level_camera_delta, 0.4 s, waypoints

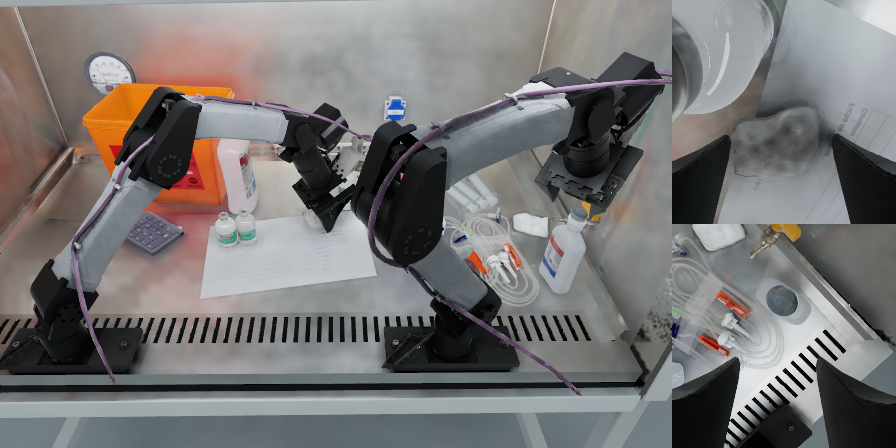R 374 461 602, 46 76 46, 71 0 -70, 58. L -36 663 817, 34 92 19, 49 0 -87, 78. Camera 681, 0 64 76, 100 1 0

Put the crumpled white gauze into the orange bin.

R500500500500500500501 L500500503500501499480
